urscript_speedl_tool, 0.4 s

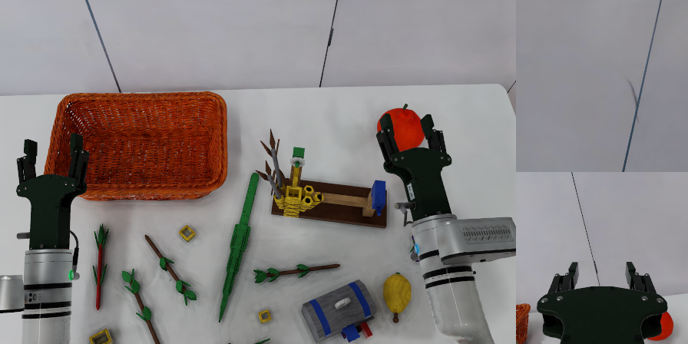R 207 548 388, -12 -13 98, 96 23 15, 57. L -276 550 354, -5 -31 95, 97 -24 -3, 63. Camera 764, 0 87 50, 100 0 0

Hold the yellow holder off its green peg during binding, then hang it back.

speedl(in_tool([-0.065, -0.072, -0.095, 0.03, -0.46, -0.01]), a=5) # right
rq_move(82) # right
speedl(in_tool([0.000, 0.000, 0.000, 0.00, 0.00, 0.00]), a=5) # left
rq_move(0) # left
